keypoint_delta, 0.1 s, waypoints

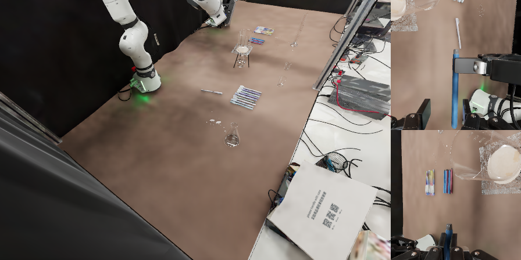R 160 533 1248, 43 66 62, -35 75 -56, 8. L 146 520 1313, -43 66 -61, -36 -75 -56, 44. Camera 840, -7 81 59, 100 8 0

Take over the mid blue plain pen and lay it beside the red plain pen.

R508500506493506499498495508 L494518475505502498502496492
